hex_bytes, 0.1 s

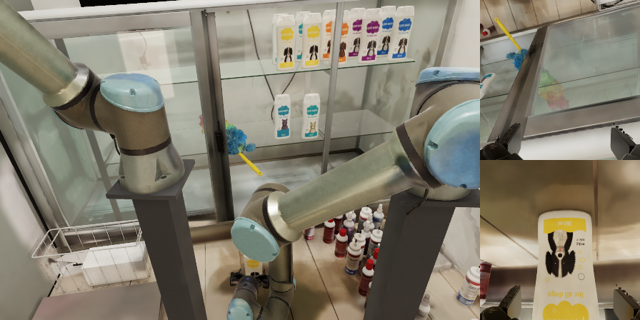R -10 936 791, 12 45 88, -99 0 14, 88. L -245 -48 978, 5 89 45, -99 -1 13, 88. Camera 1048, -3 48 87, 100 6 0

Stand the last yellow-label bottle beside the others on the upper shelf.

80380383D800800800002800800800800800800000
